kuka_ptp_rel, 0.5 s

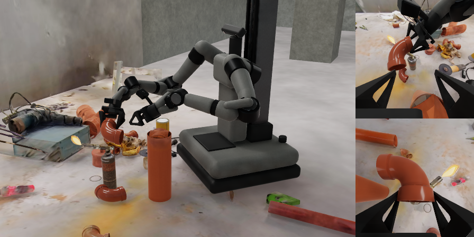R joints -29 22 -23 -101 0 49 -50, 597 -42 323, 41 61 -68, 87 -49 8, 69. L joints -26 58 -29 -132 56 40 -4, 485 53 379, 55 -64 -54, -76 -65 -2, 89. Camera 891 1625 974, -33 -88 -34, -94 35 0

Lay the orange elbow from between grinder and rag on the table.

R: GRIP(27.5)
L: PTP_REL {A1 12.78, A2 -19.80, A3 19.54, A4 2.46, A5 -1.22, A6 20.45, A7 7.24}
L: GRIP(90.0)
